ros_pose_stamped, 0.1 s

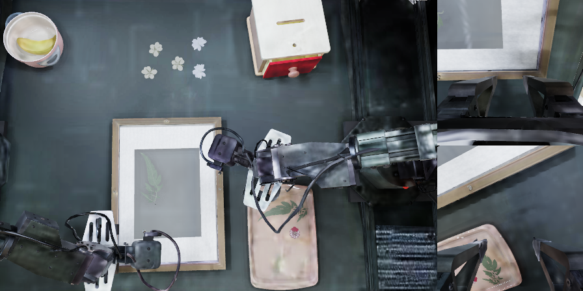R -33 -173 73, -1 2 -100, 92 -38 -2, 57. L -176 137 39, -1 -1 -100, -100 -1 1, 37. Camera -79 -55 810, 14 -4 -99, -1 -100 4
right_pose: {position: {x: -0.0327, y: -0.1730, z: 0.0726}, orientation: {x: -0.831, y: -0.556, z: -0.004, w: 0.012}}
right_gripper: {position: 0.0572}
left_pose: {position: {x: -0.1760, y: 0.1366, z: 0.0388}, orientation: {x: 0.710, y: -0.704, z: 0.000, w: 0.009}}
left_gripper: {position: 0.0369}

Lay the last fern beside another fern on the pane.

right_pose: {position: {x: -0.0360, y: -0.1887, z: 0.0605}, orientation: {x: -0.816, y: -0.578, z: 0.005, w: -0.002}}
right_gripper: {position: 0.0575}
left_pose: {position: {x: -0.1751, y: 0.1375, z: 0.0363}, orientation: {x: 0.712, y: -0.702, z: -0.003, w: 0.004}}
left_gripper: {position: 0.0365}
